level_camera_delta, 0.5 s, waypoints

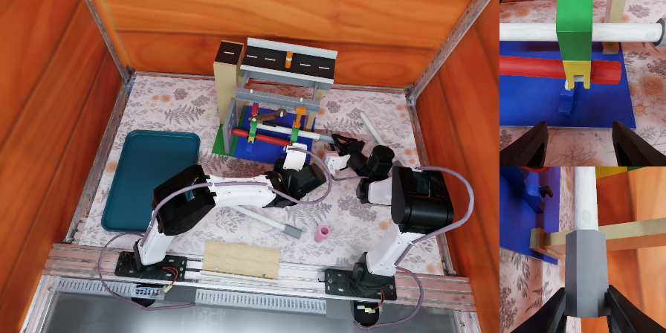R 290 836 545, -50 19 85, 6 -97 25, 28. L 142 829 460, 15 52 84, 98 2 -18, 49. Camera 940, 1 88 47, 100 -2 0

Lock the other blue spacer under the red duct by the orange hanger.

R489497505501502500472 L500500500500500500501
